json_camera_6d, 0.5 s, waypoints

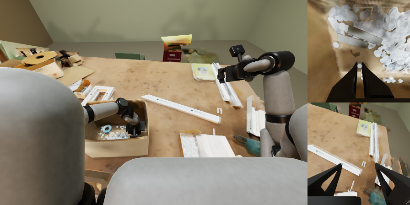R 366 -133 569, 12 -9 99, 98 -16 -14, 89. L -102 197 708, 0 75 66, -100 3 -4, 11. Base. Camera 659, 0 -70 -72
{"right": {"position": [0.366, -0.133, 0.569], "rotation": [-0.169, -0.984, -0.065, 0.978, -0.159, -0.136], "gripper": 0.089}, "left": {"position": [-0.102, 0.197, 0.708], "rotation": [0.047, 0.661, -0.749, -0.999, 0.029, -0.037], "gripper": 0.011}, "base": [0.000, 0.000, 0.000]}

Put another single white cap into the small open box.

{"right": {"position": [0.366, -0.133, 0.569], "rotation": [-0.168, -0.984, -0.066, 0.978, -0.158, -0.134], "gripper": 0.089}, "left": {"position": [-0.104, 0.161, 0.679], "rotation": [0.061, 0.664, -0.745, -0.998, 0.054, -0.033], "gripper": 0.006}, "base": [0.000, 0.000, -0.001]}
